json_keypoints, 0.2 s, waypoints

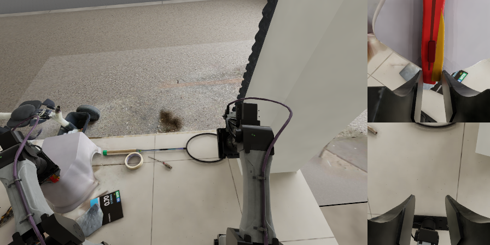R 281 -235 299, 49 7 -87, 0 -100 -8, 42. L 277 423 223, 31 30 -90, 73 -69 2, 25. Camera -42 -57 886, 64 -4 -77, -7 -100 0
{"right": {"points": [222.9, -243.8, 403.0, 281.4, -204.3, 301.1, 281.6, -266.0, 296.1]}, "left": {"points": [240.2, 387.3, 331.3, 293.6, 407.9, 223.4, 260.7, 439.0, 222.6]}}

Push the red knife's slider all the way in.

{"right": {"points": [220.0, -252.7, 408.3, 275.6, -221.1, 302.1, 275.5, -283.3, 301.8]}, "left": {"points": [249.6, 396.0, 311.9, 292.3, 427.8, 203.9, 277.6, 441.3, 203.9]}}
